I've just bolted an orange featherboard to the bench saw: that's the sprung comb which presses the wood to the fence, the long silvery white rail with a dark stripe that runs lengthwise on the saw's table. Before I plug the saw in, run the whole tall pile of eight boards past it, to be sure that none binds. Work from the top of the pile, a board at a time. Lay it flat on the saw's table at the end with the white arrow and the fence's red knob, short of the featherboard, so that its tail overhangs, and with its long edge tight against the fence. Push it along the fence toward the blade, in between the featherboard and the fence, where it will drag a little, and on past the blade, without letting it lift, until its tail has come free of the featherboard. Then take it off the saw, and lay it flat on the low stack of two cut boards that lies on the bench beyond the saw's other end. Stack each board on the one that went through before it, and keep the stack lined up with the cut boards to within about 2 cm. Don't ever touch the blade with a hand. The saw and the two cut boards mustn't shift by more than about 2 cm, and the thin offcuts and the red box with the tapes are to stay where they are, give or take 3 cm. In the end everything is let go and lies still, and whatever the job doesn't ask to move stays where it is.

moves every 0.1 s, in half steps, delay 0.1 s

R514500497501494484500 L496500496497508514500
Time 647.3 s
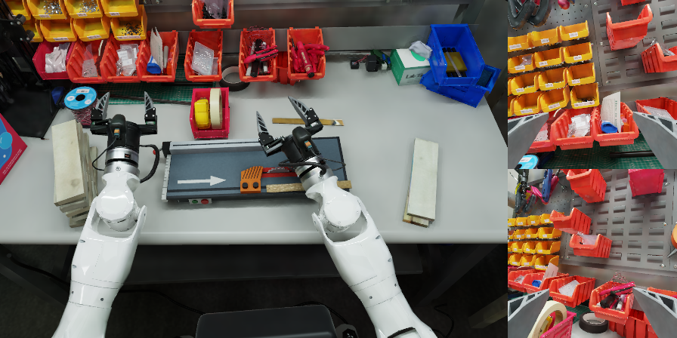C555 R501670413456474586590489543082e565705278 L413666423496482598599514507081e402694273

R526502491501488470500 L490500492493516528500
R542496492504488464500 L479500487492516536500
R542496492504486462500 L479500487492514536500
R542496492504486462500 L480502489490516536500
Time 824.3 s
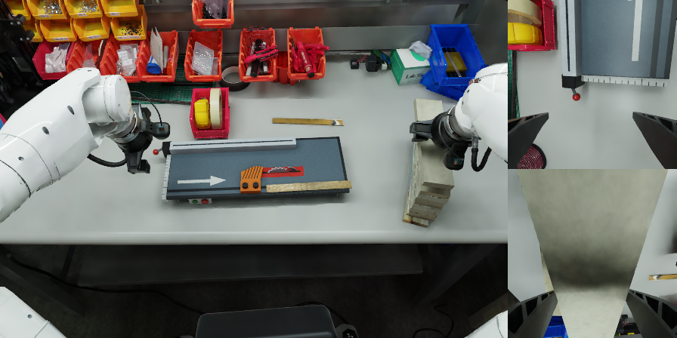C555 R593677388510589545403500522061e580586280 L426683392501593536501536407081e401601291

R532530491498520500490
R514534497500506498490
R504528496
R504520494
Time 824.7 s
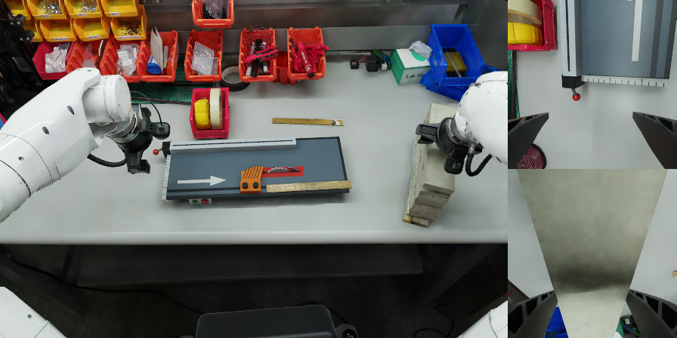C555 R596682387514589544405500531061e579586282 L426683392501593536501536407081e401601291

R506510498498502500520
R504506498498500500520
R504502500500500500517
hold
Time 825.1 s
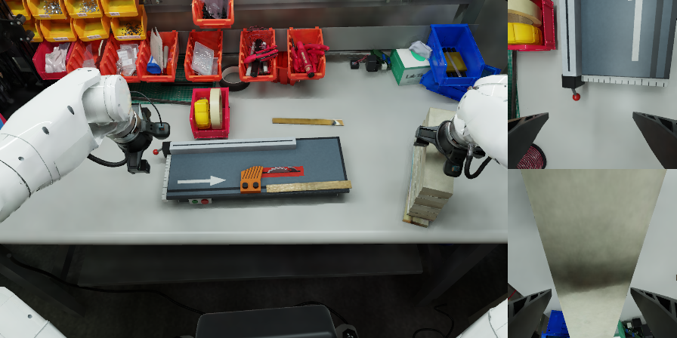C555 R597683387514589543405500531080e579586282 L426683392501593536501536407081e401601291

hold
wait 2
R500482498
R500460496
R498440490
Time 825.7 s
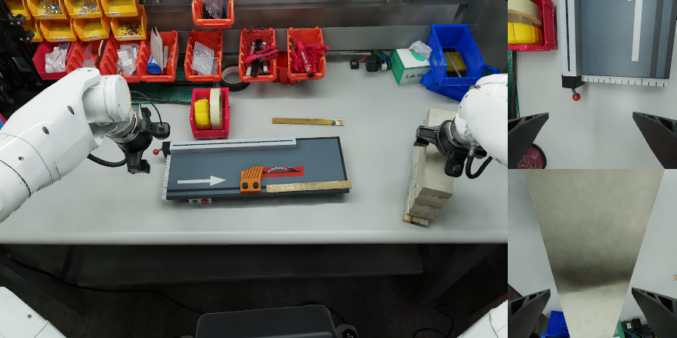C555 R597680386513590542405500531080e579585281 L426683392501593536501536407081e401601291

R495436480
R497460486
R500484496
hold
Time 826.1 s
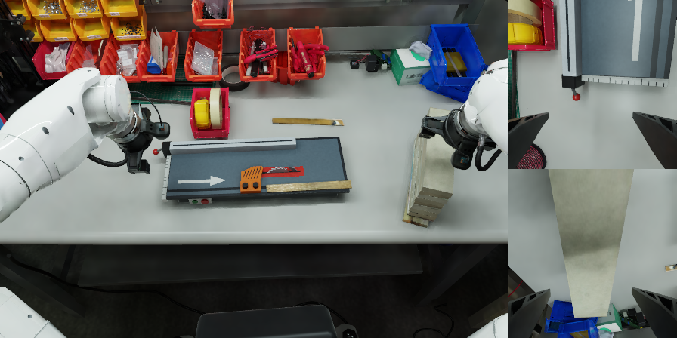C555 R596672384514589543405500531080e577582277 L426683392501593536501536407081e401601291

hold
hold
hold
hold
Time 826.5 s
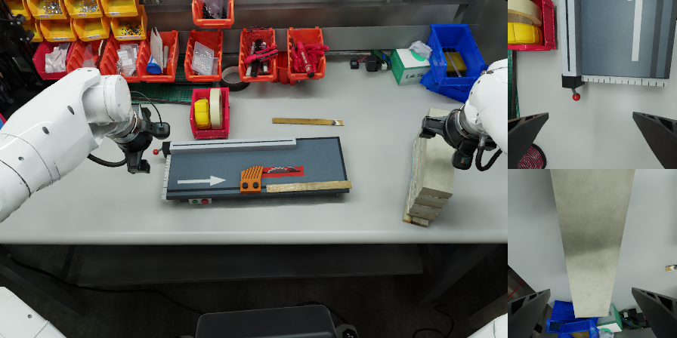C555 R596672384514589543405500531080e577582277 L426683392501593536501536407081e401601291

hold
hold
hold
hold
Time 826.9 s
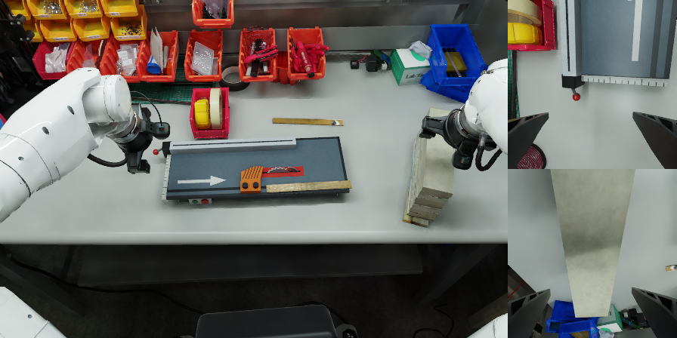C555 R596672384514589543405500531080e577582277 L426683392501593536501536407081e401601291

hold
hold
hold
hold
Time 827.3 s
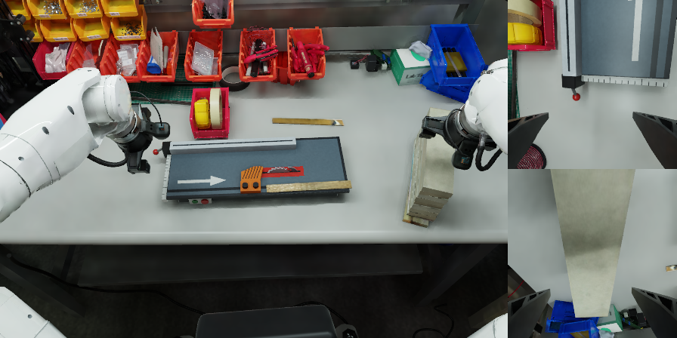C555 R596672384514589543405500531080e577582277 L426683392501593536501536407081e401601291

done
